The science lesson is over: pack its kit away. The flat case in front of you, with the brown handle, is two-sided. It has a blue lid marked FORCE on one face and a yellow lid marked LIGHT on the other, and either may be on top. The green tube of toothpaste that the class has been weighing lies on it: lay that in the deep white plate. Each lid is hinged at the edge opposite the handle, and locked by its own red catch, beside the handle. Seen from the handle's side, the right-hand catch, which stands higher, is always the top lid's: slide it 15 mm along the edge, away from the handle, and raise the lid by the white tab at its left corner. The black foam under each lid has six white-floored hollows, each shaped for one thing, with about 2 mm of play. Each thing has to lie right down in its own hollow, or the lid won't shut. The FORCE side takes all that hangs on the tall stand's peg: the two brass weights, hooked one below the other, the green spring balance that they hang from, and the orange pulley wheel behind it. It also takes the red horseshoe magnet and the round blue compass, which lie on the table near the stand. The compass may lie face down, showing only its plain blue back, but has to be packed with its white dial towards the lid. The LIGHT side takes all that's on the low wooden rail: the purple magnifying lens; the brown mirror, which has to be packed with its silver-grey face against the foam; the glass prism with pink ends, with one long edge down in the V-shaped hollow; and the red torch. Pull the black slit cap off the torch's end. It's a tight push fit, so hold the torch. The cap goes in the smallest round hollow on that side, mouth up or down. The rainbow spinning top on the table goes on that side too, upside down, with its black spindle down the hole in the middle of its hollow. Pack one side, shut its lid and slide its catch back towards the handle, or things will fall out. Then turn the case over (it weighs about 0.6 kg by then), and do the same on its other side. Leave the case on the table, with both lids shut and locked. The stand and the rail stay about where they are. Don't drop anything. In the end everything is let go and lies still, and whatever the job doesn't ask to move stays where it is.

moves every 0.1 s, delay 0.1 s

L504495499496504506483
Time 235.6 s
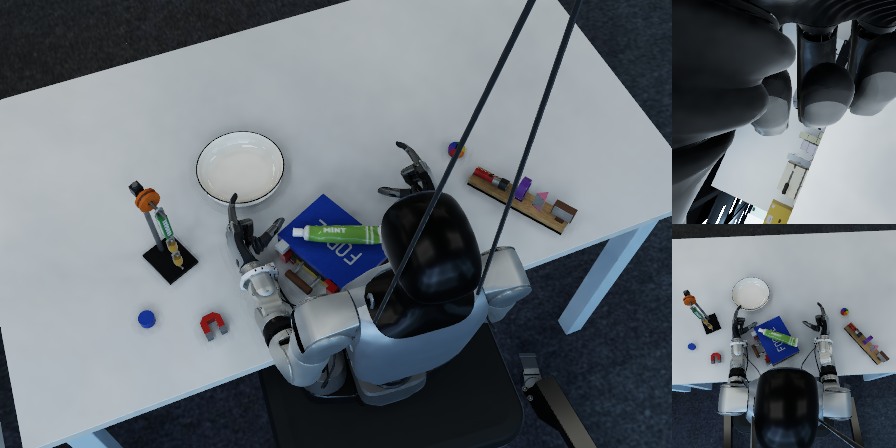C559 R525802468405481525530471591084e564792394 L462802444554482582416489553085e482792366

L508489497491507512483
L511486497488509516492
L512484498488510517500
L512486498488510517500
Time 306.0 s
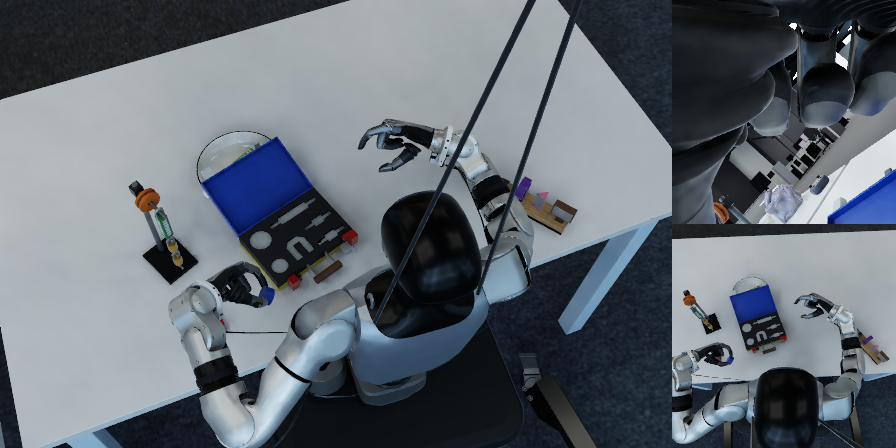C559 R515769452431507428434454559045e574774419 L469779391587548490494530595029e463766333

L533486519499498477490
L531487521498497477490
L530488522499497477490
L529490523498496477490
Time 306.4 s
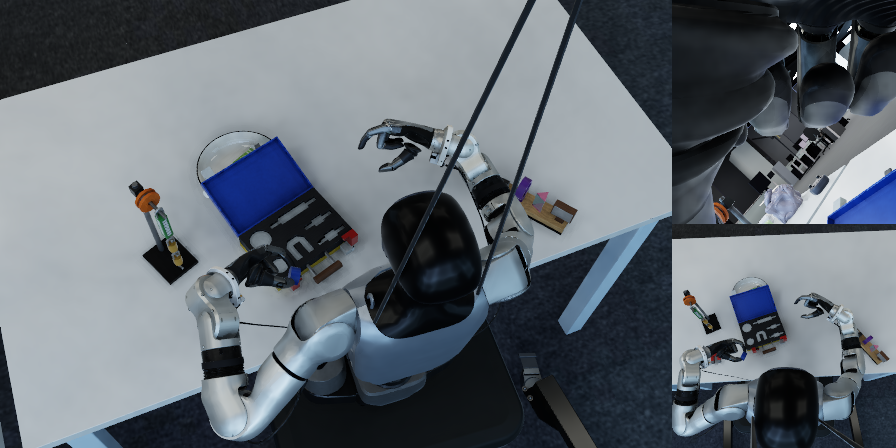C559 R515769452431507428434454559045e574774419 L480774398597522491501532595029e461769337

L529491524498495478490
L528492526498494478490
L527494527499493478490
L525495528499493478490e506519521
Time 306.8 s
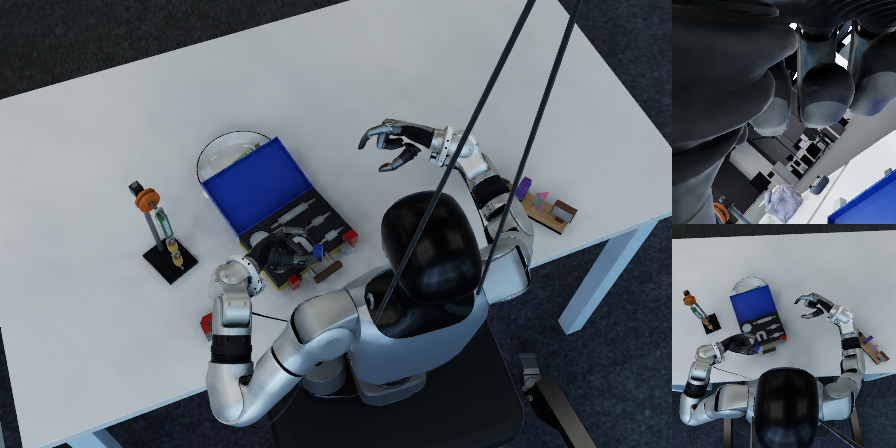C559 R515769452431507428434454559045e574774419 L490771407600496497505532595029e460774344

L524495529499493479490e508519522
L522496531500493479490
L521496533500492478490
L520498535501491480490
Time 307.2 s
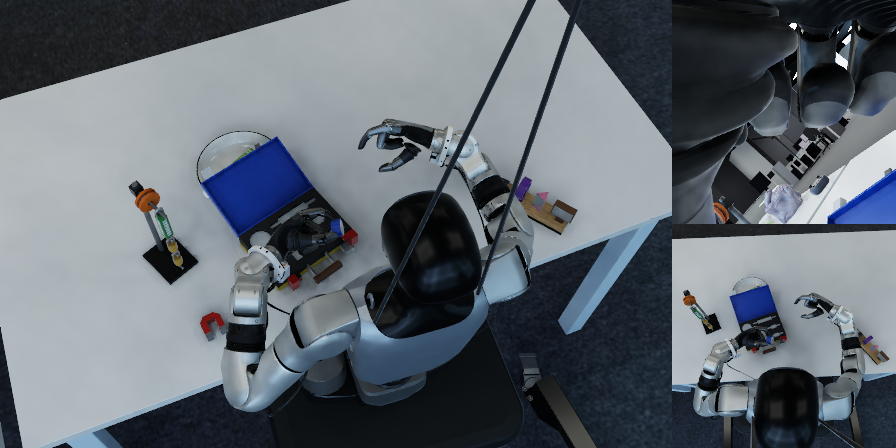C559 R515769452431507428434454559045e574774419 L498769417595469505505530595029e464782353

L519498536501491481490
L517500537502491482490
L514500536503492484490
L511500529503494489490
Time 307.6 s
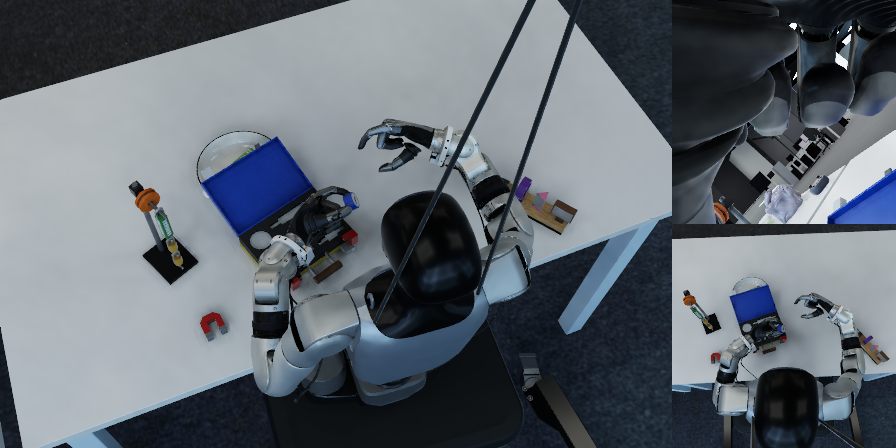C559 R515769452431507428434454559045e574774419 L504768430583447515502529596029e474789361

L508500524503495492490
L506499520503496494490
L505499518503497494490
L505498515503498496490
